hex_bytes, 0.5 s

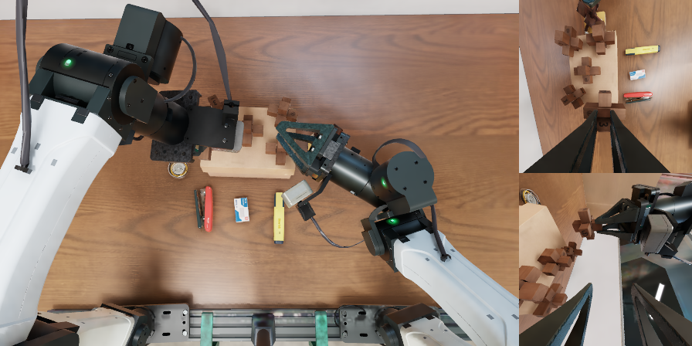R 35 452 180, -85 -1 53, -5 -99 -10, 52. L -98 480 181, 30 95 12, -9 15 -98, 17. Camera 705, -1 97 25, 100 1 0

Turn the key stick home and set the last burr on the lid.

73B7B27A582F7628166C77D481586D7CC7EE7CAFFF
